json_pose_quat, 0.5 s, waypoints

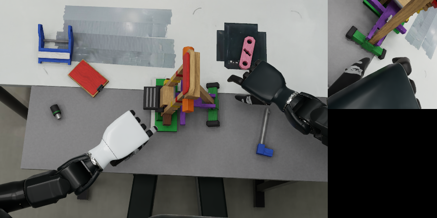R 471 -146 118, 15 56 -82, 75 47 46, 40, tips -10 64 197, -4 120 196, -15 81 136, -37 91 130, -58 103 126. L 342 66 111, 18 -60 -78, 57 -58 58, 17, tips 19 64 195, 27 135 187, 33 95 136, 54 101 128, 77 112 122. Camera 129 26 1140, 26 1 -96, 3 -100 0
{"right": {"position": [0.471, -0.146, 0.118], "rotation": [0.058, -0.420, -0.855, -0.297], "gripper": 0.040, "thumb": [-0.010, 0.064, 0.197], "index": [-0.004, 0.120, 0.196], "middle": [-0.015, 0.081, 0.136], "ring": [-0.037, 0.091, 0.130], "little": [-0.058, 0.103, 0.126]}, "left": {"position": [0.342, 0.066, 0.111], "rotation": [0.331, 0.889, 0.315, -0.019], "gripper": 0.017, "thumb": [0.019, 0.064, 0.195], "index": [0.027, 0.135, 0.187], "middle": [0.033, 0.095, 0.136], "ring": [0.054, 0.101, 0.128], "little": [0.077, 0.112, 0.122]}}

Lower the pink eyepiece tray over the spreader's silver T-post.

{"right": {"position": [0.500, -0.171, 0.077], "rotation": [-0.240, -0.269, -0.923, -0.132], "gripper": 0.048}, "left": {"position": [0.354, 0.169, 0.115], "rotation": [0.494, 0.695, 0.495, -0.165], "gripper": 0.024, "thumb": [0.019, 0.065, 0.195], "index": [0.027, 0.134, 0.186]}}
